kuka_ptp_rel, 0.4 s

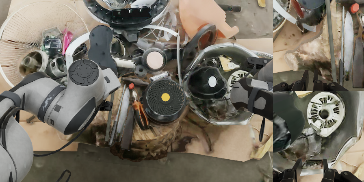R joints -16 29 5 -127 -6 156 -6, 533 -410 -2, 0 -1 -100, -2 -100 1, 40. L joints -4 -4 -19 -149 3 142 -20, 396 152 130, -2 7 -100, -11 -99 -7, 13. Camera 196 -17 1104, 27 3 -96, 11 -99 0

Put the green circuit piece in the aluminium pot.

R: PTP_REL {A1 -1.16, A2 7.02, A3 -0.60, A4 8.12, A5 -0.14, A6 -1.10, A7 -1.93}
R: GRIP(0.1)
L: PTP_REL {A1 -1.32, A2 3.80, A3 -1.40, A4 1.65, A5 -0.47, A6 2.46, A7 -2.38}
